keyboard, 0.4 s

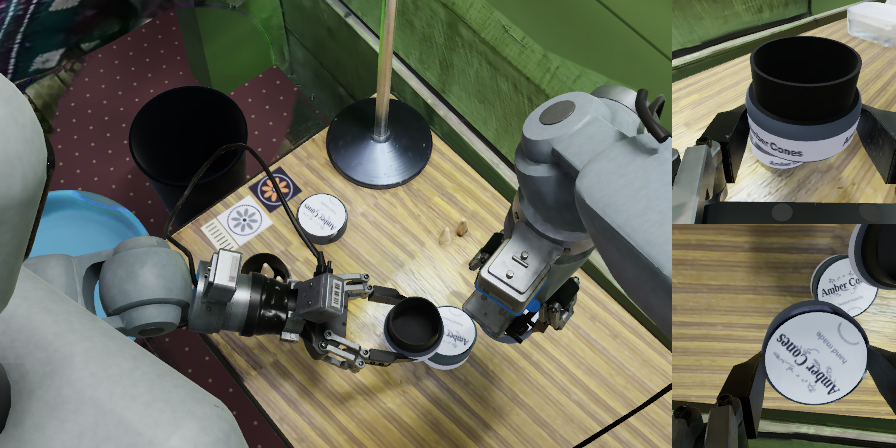R 180 810 309, 0 100 1, -77 0 63, 60. L 84 880 309, 96 27 -6, -7 0 -100, 62. Camera 960, 0 89 45, 100 0 0

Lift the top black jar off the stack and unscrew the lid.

R> a25 f18 s43 e8 x6 L> a35 f15 s21 e1 x7
